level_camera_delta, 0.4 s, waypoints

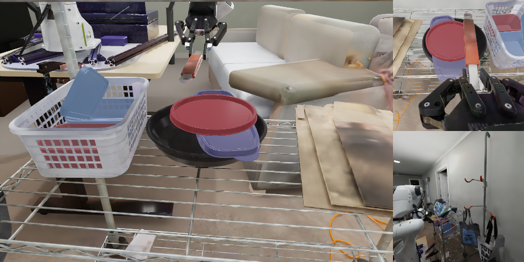R 5 139 646, -9 69 -72, -99 -1 12, 30. Camera 285, 0 49 87, 100 -1 0

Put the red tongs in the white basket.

R409492505504496501470
